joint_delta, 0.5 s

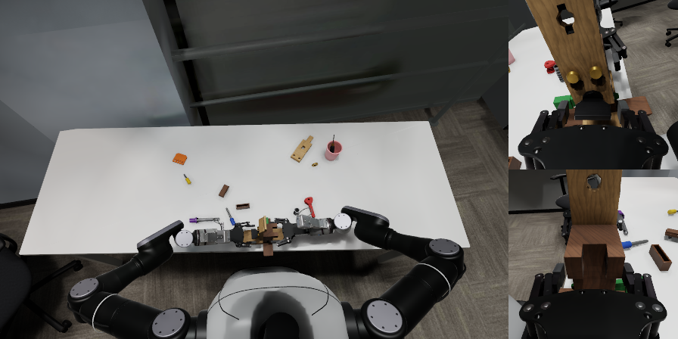R joints 62 57 -107 -97 54 -27 33, 303 -32 85, -1 97 -26, 100 1 -1, 62. L joints -48 66 91 -105 -34 -22 -28, 302 51 79, 9 -94 -33, -97 -1 -24, 53. Camera 59 29 1159, 43 0 -90, -5 -100 -2

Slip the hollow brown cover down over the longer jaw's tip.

R534570510462543514557501 L475561486474455513444501
